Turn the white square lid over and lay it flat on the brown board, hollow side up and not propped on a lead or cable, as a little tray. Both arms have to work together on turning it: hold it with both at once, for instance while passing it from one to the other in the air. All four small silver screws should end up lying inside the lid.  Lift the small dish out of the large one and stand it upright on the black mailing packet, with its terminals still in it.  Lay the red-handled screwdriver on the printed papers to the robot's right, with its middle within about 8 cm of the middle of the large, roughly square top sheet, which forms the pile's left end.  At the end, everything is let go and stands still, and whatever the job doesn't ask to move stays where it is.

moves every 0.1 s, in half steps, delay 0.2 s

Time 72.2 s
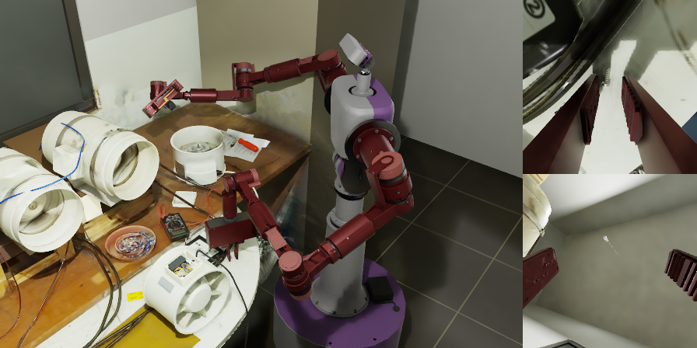C534 R420708680529447420569454556093e486744763 L478816588501600500593499536018e523755512

L500500500500500500495
L500500500500500500495
L500500500500500500495
L500500500500500500495
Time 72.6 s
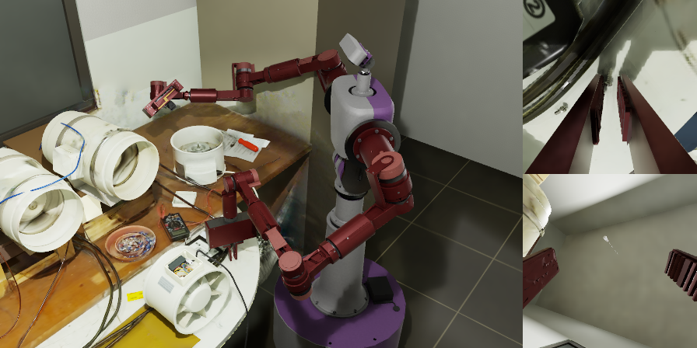C534 R420708680529447420569454556093e486744763 L478816588501600499593499536009e523755512

L500500500500500500495
hold
hold
L500500500500500500509
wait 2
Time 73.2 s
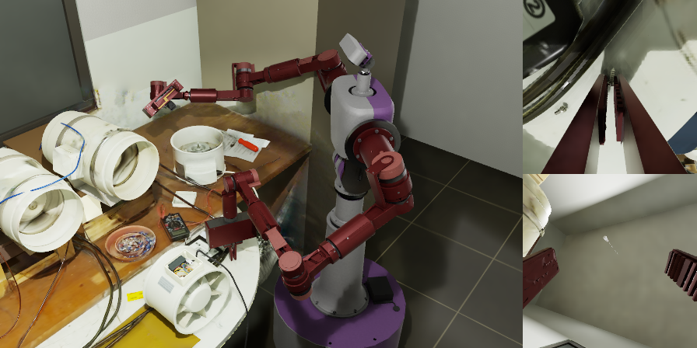C534 R420708680529447420569454556093e486744763 L478816588501600499593499536005e524755512

hold
L498474500e496490500
L500428500e486470500
L500418500e482464502
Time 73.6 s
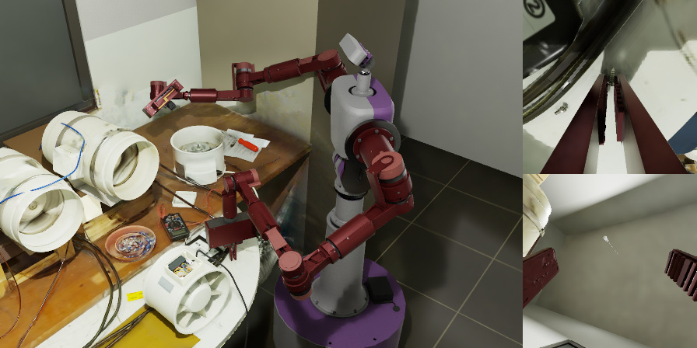C534 R420708680529447420569454556093e486744763 L478816588502600499593499536005e523754512

L498458502e490480501
L498490500
hold
hold
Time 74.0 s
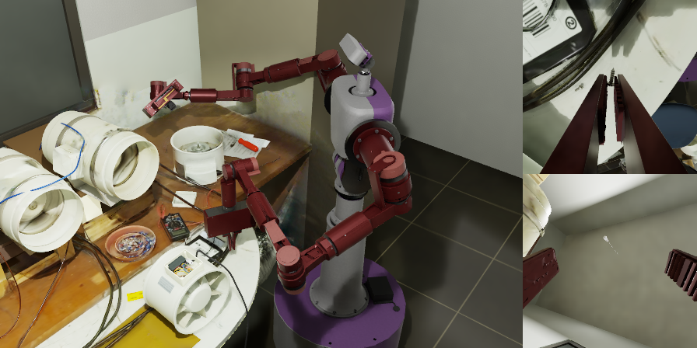C534 R420708680529447420569454556093e486744763 L477804587501600500593499536005e521749512

hold
L486500521502502502500e491496513
L442498574507510511500e464484550
L395490640510522521500e437464596
L363478690509530531500e423444637
L350462719508536539500e428430661
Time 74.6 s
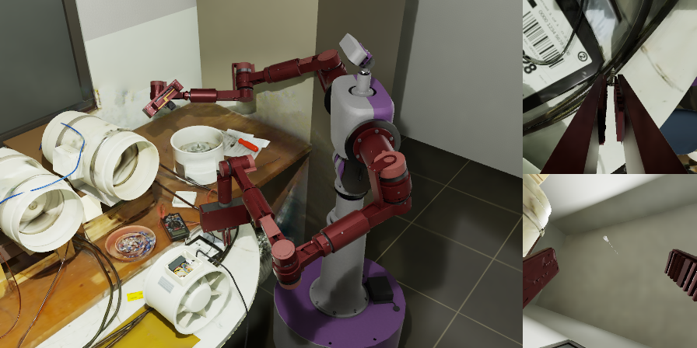C534 R420708680529447420569454556092e486744763 L469805598496600503595503531005e516747520

L357444722505538545500e446424669
L380434702501536546500e467428657
L410436663498530540500e486440629
L449456601497520526500e495462582
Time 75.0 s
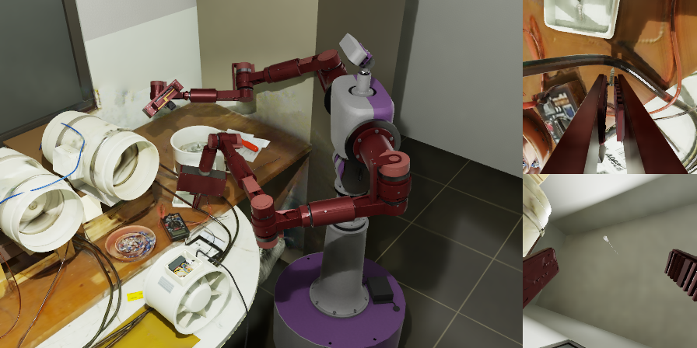C534 R420708680529447420569454556092e486744763 L438796642469594512595530507005e503734550

L484482540499508510500e501484532
L497496506
hold
hold
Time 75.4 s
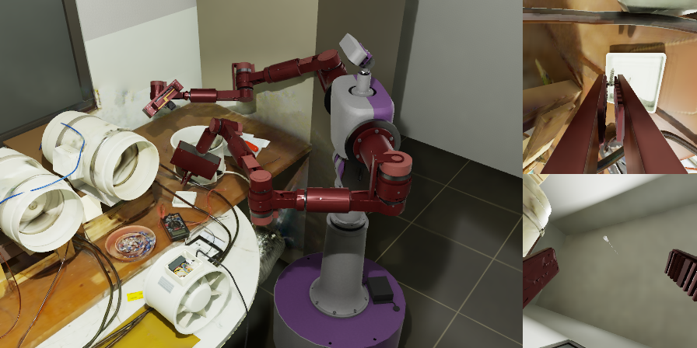C534 R420708680529447420569454556092e486744763 L429789660457589516589545495005e502727566

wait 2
L496532500e502516502
L494590497e506546503
L498602498e508554503
L502556498e504528502
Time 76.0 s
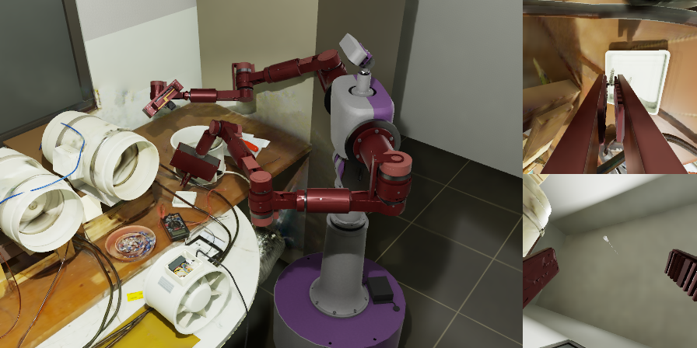C534 R420708680529447420569454556092e486744763 L428794660456588516589545495005e502728566

L502514500
hold
hold
hold
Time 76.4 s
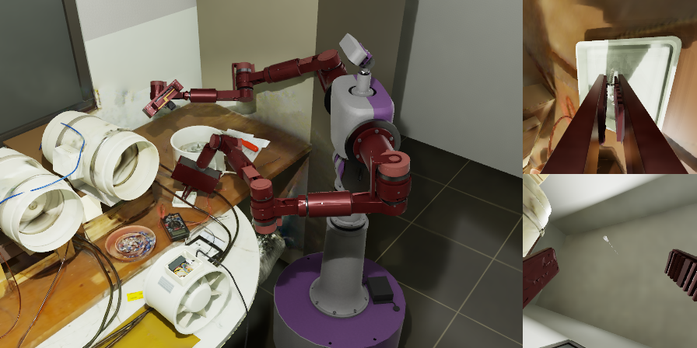C534 R420708680529447420569454556092e486744763 L429804659457589515589544495005e503734566

L500500500500500500523
L500500500500500500523
L500500500500500500507
hold
hold
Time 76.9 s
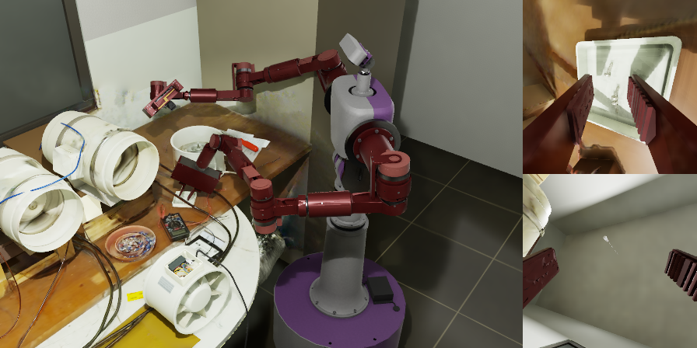C534 R420708680529447420569454556092e486744763 L429804659457589515589544495028e503734566

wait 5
L500468500e498484500
L502410502e494454499
L504398502e494448501
L502446502e498472500
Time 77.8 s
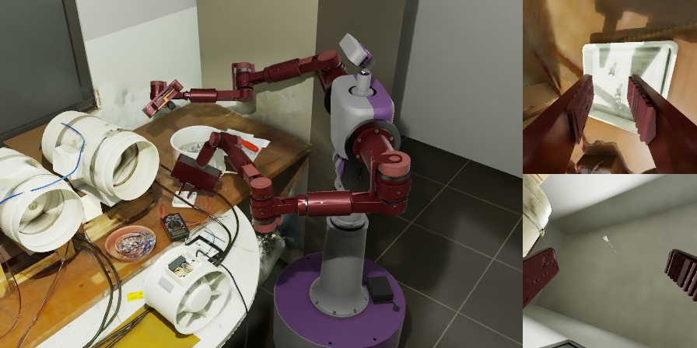C534 R420708680529447420569454556092e486744763 L428799659457589516590544496028e503732566

L500488500
hold
hold
hold
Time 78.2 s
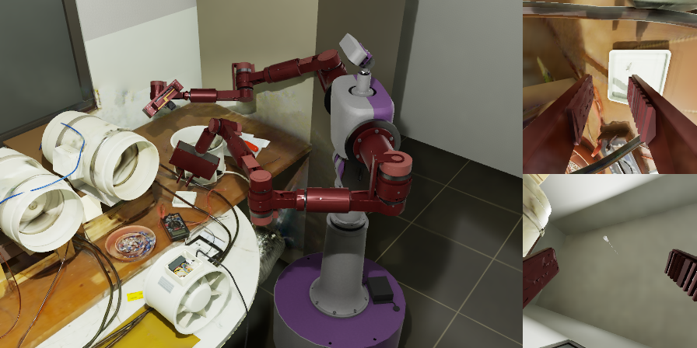C534 R420708680529447420569454556092e486744763 L428789660456588516589545496028e502727565

L508502483500494496500e499502488
L529508435506478483500e499512452
L553510383509460471500e504522408
L569506346510448465500e511528382
L577498341508448467500e519530377
L569494361505456474500e523526394
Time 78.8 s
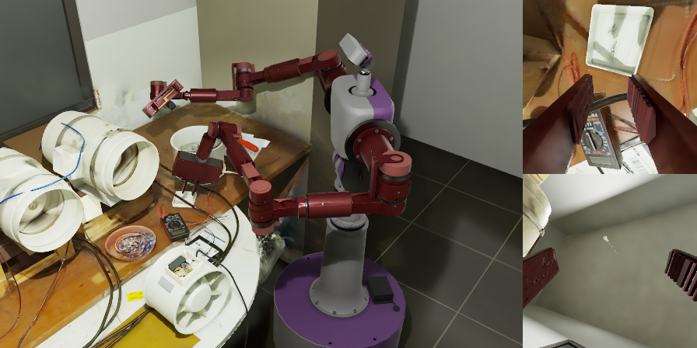C534 R420708680529447420569454556092e486744763 L437790643467594512594531517028e502729554

L546494410502472484500e520516430
L518498464501490494500e509506471
L505500494
hold
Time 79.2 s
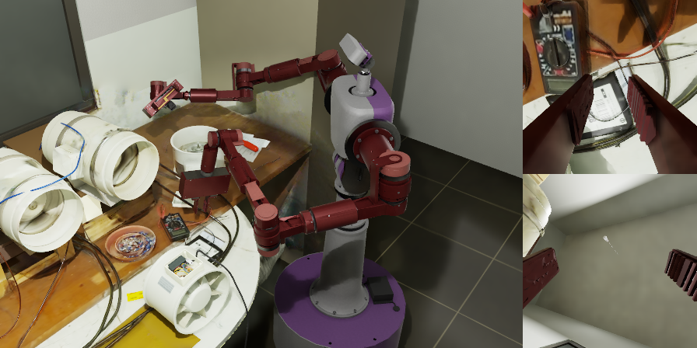C534 R420708680529447420569454556092e486744763 L449789618480598507589515543028e506733535

hold
hold
L509510475500492496500e508510483
L533536413501468486500e526534440
L563560348501446476500e553558397
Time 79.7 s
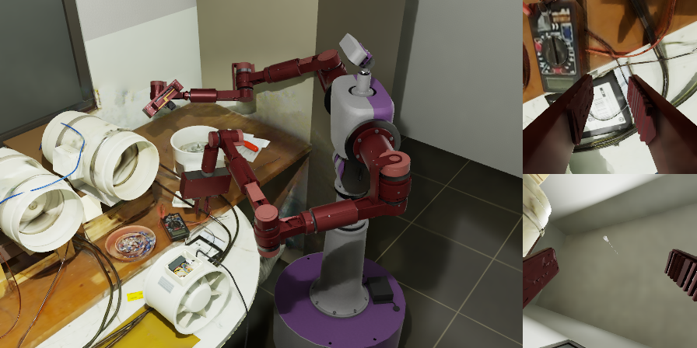C534 R420708680529447420569454556092e486744763 L450789618481598507589514544028e507735533

L586570316497436470500e573566381
L591562329495440473500e578556392
L566538386494462483500e558536428
L529516455497486494500e525514473
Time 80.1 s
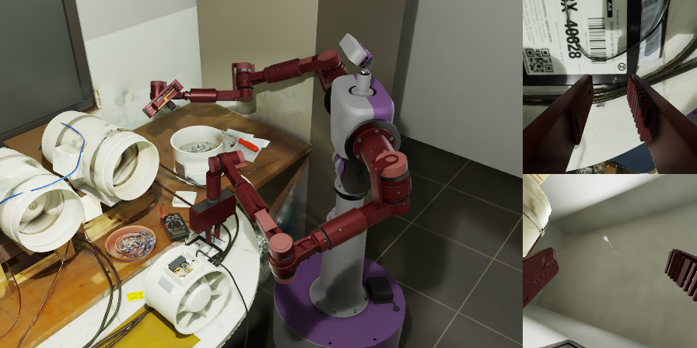C534 R420708680529447420569454556092e486744763 L464801588496600502566502575028e517744516

L507504493
hold
hold
hold
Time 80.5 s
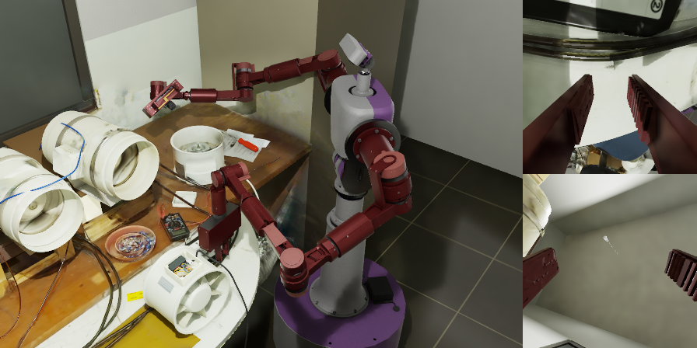C534 R420708680529447420569454556092e486744763 L470804577501600499557500582028e523748508

L498518500e504508498
L498552498500502500500e510522497
L500560498e512524497
L502534498e508514499
L500508500
hold
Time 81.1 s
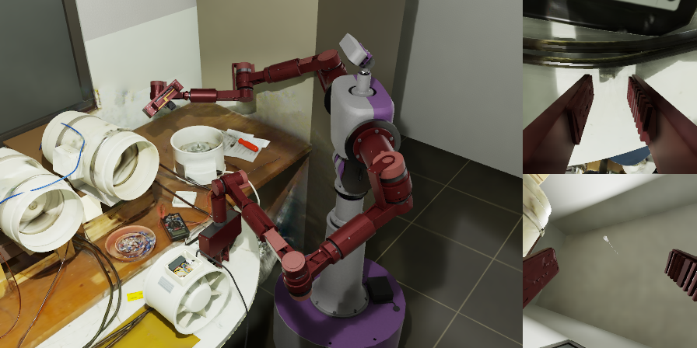C534 R420708680529447420569454556092e486744763 L470812578501600499558500581028e525751508

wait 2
L500508498e502504498
L498520496e506508497
L498524496e506508499
L498514498e504504498
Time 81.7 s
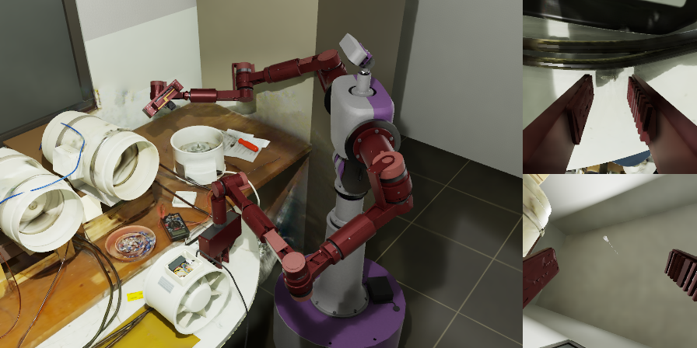C534 R420708680529447420569454556092e486744763 L470814577501600499558500581028e525752508

L500502500
hold
hold
hold
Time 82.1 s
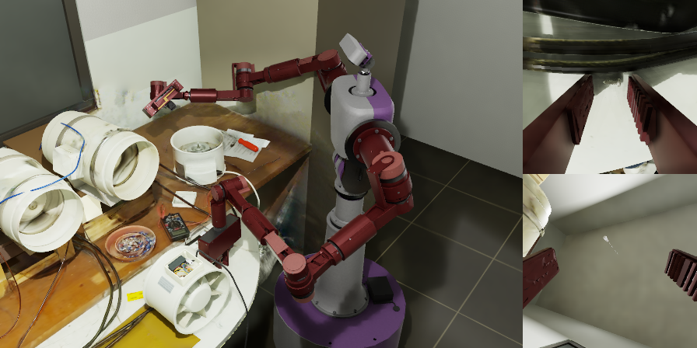C534 R420708680529447420569454556092e486744763 L470816577501600500558500581028e526753508

L500500500500502500495
L500500500500502500495
L500500500500500500495
L500500500500500500495
L500500500500500500495
L500500500500500500495
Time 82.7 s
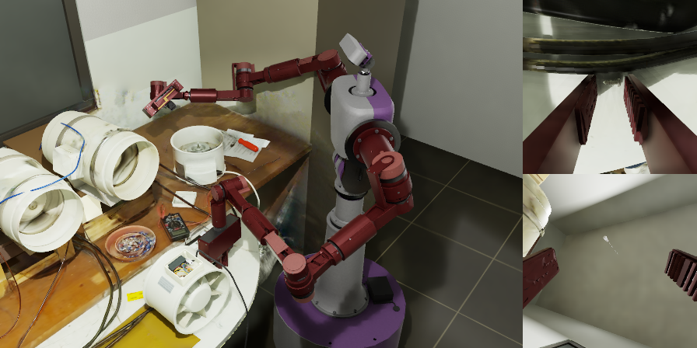C534 R420708680529447420569454556092e486744763 L470816577501600500558500581021e526753508

L500500500500500500495
L500500500500500500495
L500500500500500500495
L500500500500500500495
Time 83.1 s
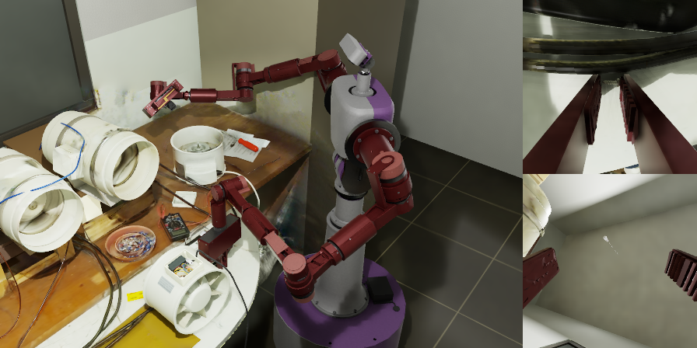C534 R420708680529447420569454556092e486744763 L470816577501600500558500581015e526753508

L500500500500500500495
L500500500500500500495
L500500500500500500509
hold
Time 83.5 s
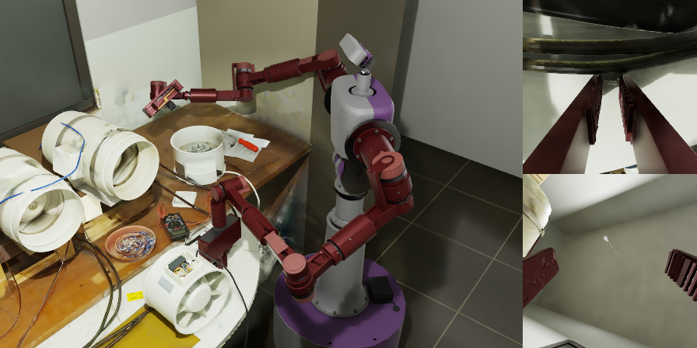C534 R420708680529447420569454556092e486744763 L470816577501600500558500581014e526753508

hold
hold
L498476500e496490500
L500428500e486470500
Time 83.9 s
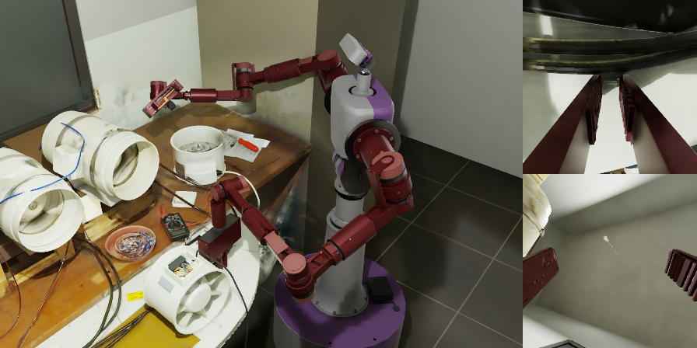C534 R420708680529447420569454556092e486744763 L470816577501600500558500581014e525752508

L500418500e484466500
L498456502e492482501
L498490502
L500500500
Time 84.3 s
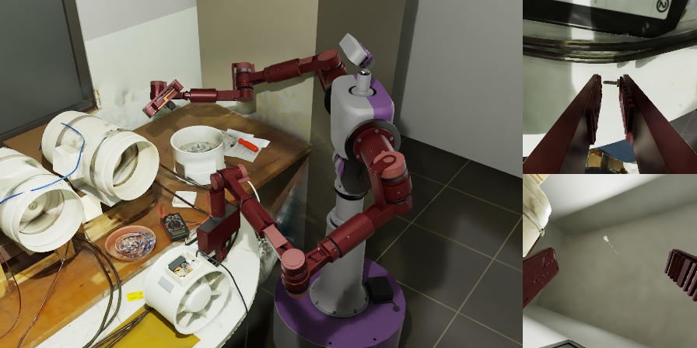C534 R420708680529447420569454556092e486744763 L469805576501600500558500581014e524748507

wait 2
L493500513502504502500e493496507
L471498549503516506500e475486529
L443492598505532513500e451472559
L423486641506546519500e436458586
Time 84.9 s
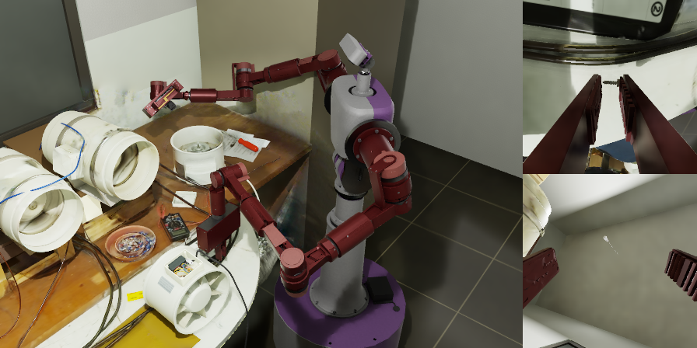C534 R420708680529447420569454556092e486744763 L468805579500600500561500579014e522747510

L411478670503556526500e432444605
L408470685501560532500e435430622
L413460692496564536500e446424631
L420454685492564537500e460422632
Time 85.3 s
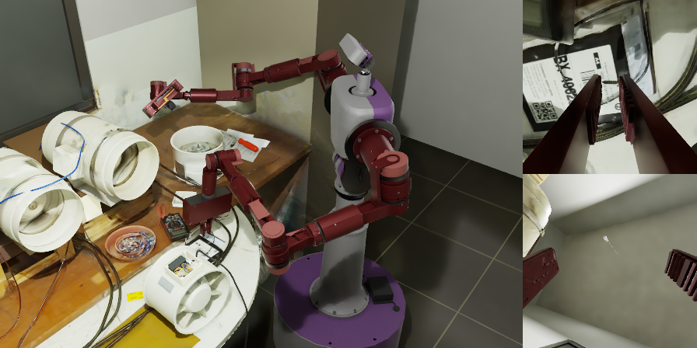C534 R420708680529447420569454556092e486744763 L451802610485599506584509553014e510738528

L434454670490560537500e475426624
L448454643490550533500e487438605
L462462609491538527500e495454582
L479476564494522517500e499472548
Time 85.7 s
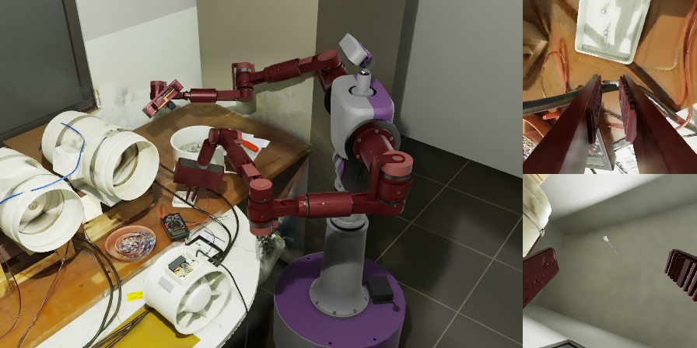C534 R420708680529447420569454556092e486744763 L435793646464592513593535510014e502723553

L493490523497508506500e500488518
L500498504
hold
hold
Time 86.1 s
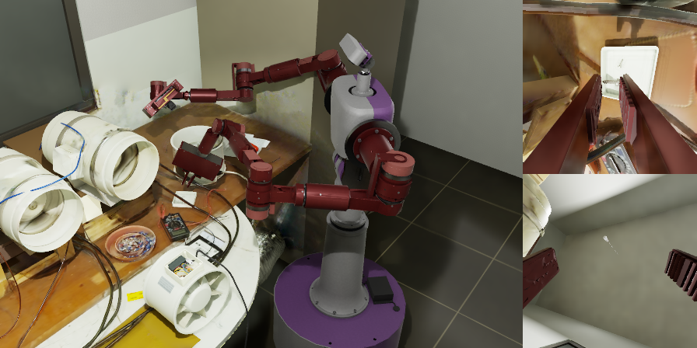C534 R420708680529447420569454556092e486744763 L431789658457589515589545496014e501718563

hold
L498532500e500516502
L498592502e502548504
L504606502e501554506
L506558501e502530502
L502514500
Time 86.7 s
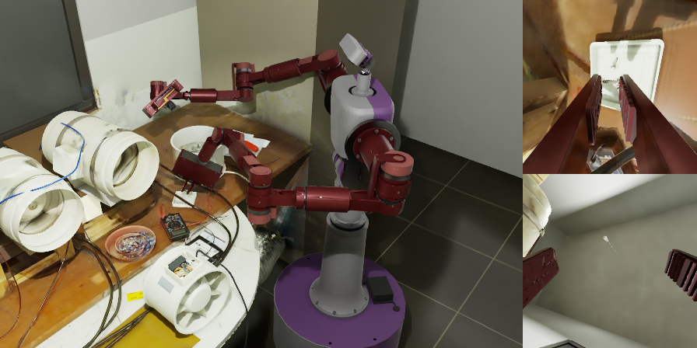C534 R420708680529447420569454556092e486744763 L431800658457589515589545496014e501722564

hold
hold
hold
L500500500500500500514
L500500500500500500509
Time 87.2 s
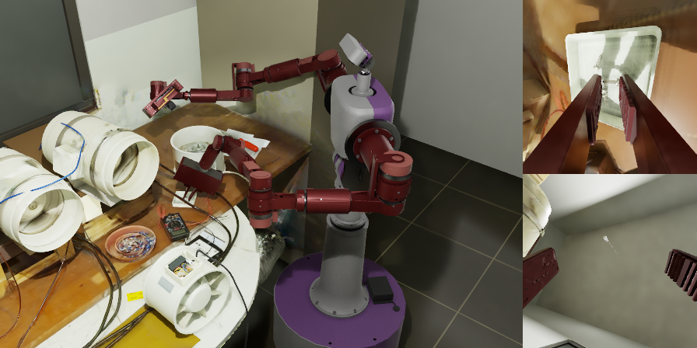C534 R420708680529447420569454556092e486744763 L431805658457589515590544495014e502725564

hold
hold
hold
hold
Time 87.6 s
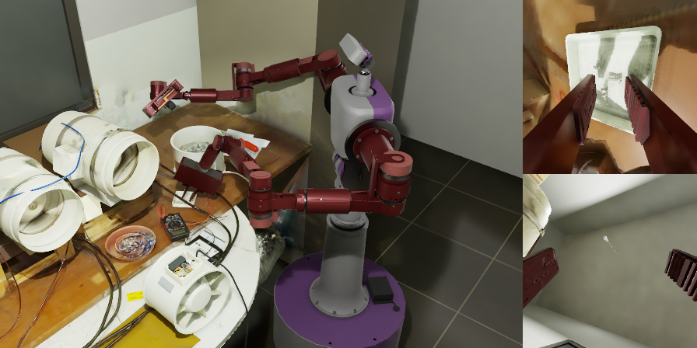C534 R420708680529447420569454556092e486744763 L431805658457589515590544495023e502725564

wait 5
L498468500e498484498
L498408498e499452494
L498394498e499444492
L500442500e500470496
L500488500
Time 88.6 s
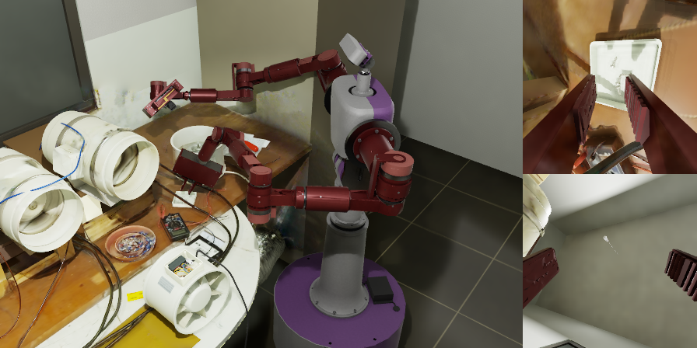C534 R420708680529447420569454556092e486744763 L431796658457589515590544496023e501721564

hold
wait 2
L509500493504500498500e500504482
L529500475511498493500e500516442
L552494449519496490500e505530398
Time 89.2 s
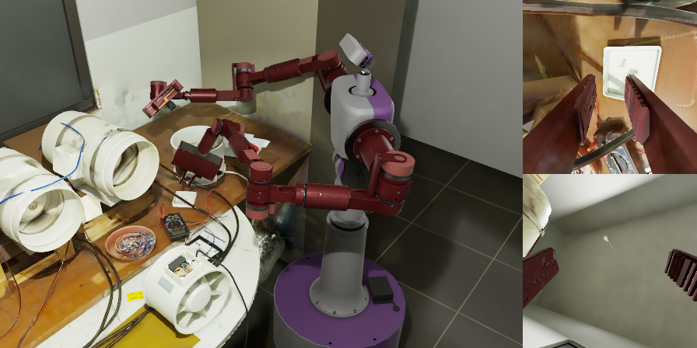C534 R420708680529447420569454556092e486744763 L431789658456589516589545496023e501718561

L568484433525496491500e516540367
L570474427527494491500e529542362
L561470434523494494500e533536383
L539480454514496498500e526524424
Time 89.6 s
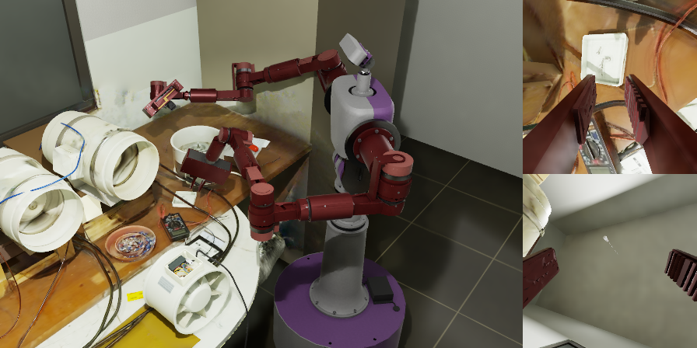C534 R420708680529447420569454556092e486744763 L443786648462588528592539504023e503723543

L514492479e511510469
L503500494
hold
hold
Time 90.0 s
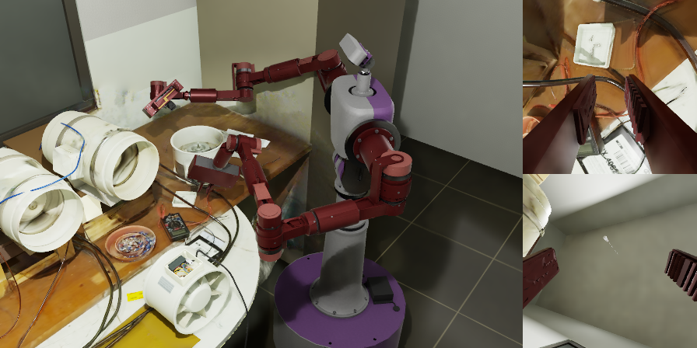C534 R420708680529447420569454556092e486744763 L450783640463586535593536510023e508728528

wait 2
L488500497502500498500e502506496
L458504481512498497500e510522481
L420512457523494496500e522542460
L389520424529488495500e534556447
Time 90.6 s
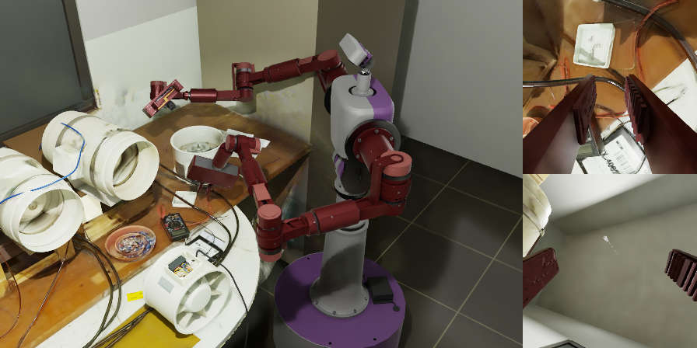C534 R420708680529447420569454556092e486744763 L448783640463585537593535510023e508730527

L371526392532484499500e543562440
L368532363532478503500e549562439
L381538350527476507500e550556445
L408536363519480508500e543544458
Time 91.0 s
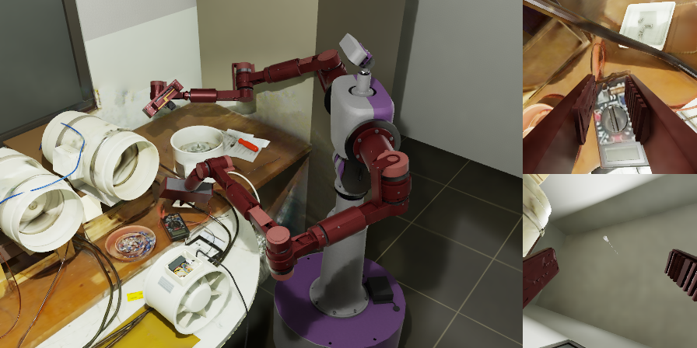C534 R420708680529447420569454556092e486744763 L424787622460576551592532525023e515740517

L446526408510486505500e527526475
L480510464504494502500e511510491
L498502496
hold
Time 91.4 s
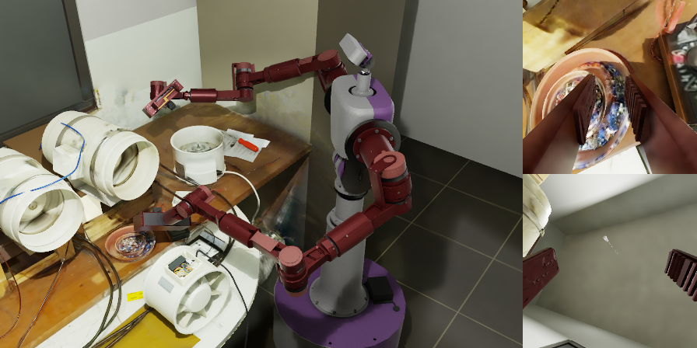C534 R420708680529447420569454556092e486744763 L407793598450568553586532540023e522748509

hold
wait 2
L488522497e497506508
L471560489e491518523
L469570487e493522525
